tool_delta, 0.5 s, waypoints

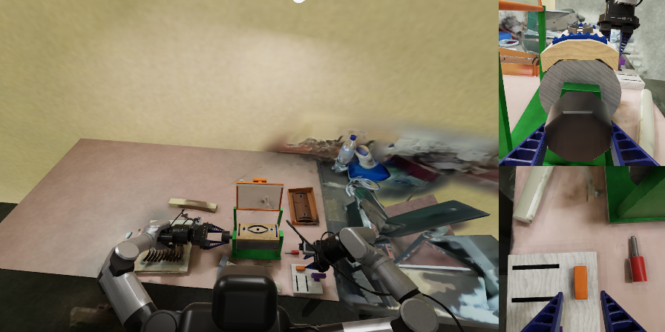R 268 982 390, -50 86 2, 4 0 100, 36. L -87 971 498, 100 0 -2, -2 -10 -100, 54. Camera 1077, 2 71 70, 100 -3 0

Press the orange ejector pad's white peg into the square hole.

R489499519501500500499 L500500500500500500475
